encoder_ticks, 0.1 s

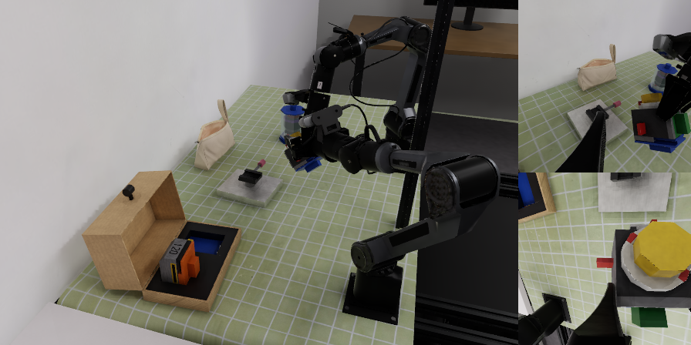R joints 36 87 -65 20 58 34, 226 -55 167, 7 41 -91, -12 -90 -42, 68. L joints -47 52 -25 -11 -11 4, 212 88 255, 71 -69 -14, -68 -72 13, 82. Camera 0 1059 745, 27 -81 -52, -95 -32 0
2458,3036,1306,2271,2713,2435,68,1510,2638,1761,1918,1928,2092,82

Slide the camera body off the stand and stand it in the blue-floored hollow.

2450,3008,1318,2331,2719,2550,27,1419,2654,1813,1851,1808,2245,84
